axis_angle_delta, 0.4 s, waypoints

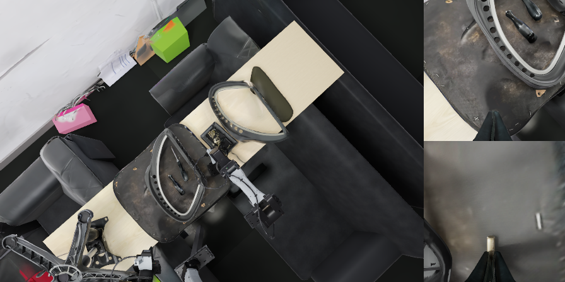R 355 -140 59, 22 41 -89, -15 -89 -44, 4. L 228 271 285, 56 -40 -72, -57 -82 1, 0. Camera 373 -160 1466, 6 -5 -100, -60 -80 0

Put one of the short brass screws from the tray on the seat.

right position: -0.1 0.8 0.3; rotation: 0.93 0.15 0.35 1.5; gripper: 0.0
left position: 0.0 0.0 0.0; rotation: -0.37 -0.63 -0.68 0.1
